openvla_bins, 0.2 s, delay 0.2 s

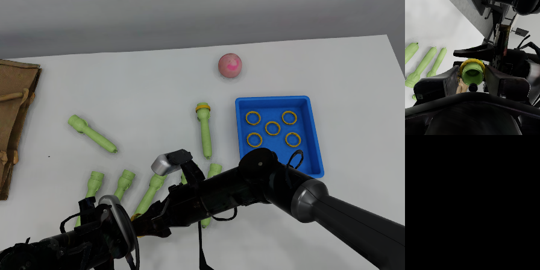R -102 150 521, -86 40 30, -31 5 -95, 39. L -137 175 560, 42 3 91, -37 -90 21, 17. Camera 747, 0 -39 -92

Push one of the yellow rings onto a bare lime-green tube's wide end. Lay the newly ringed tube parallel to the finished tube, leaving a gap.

130 128 127 127 128 129 155 128 128 128 128 128 128 0
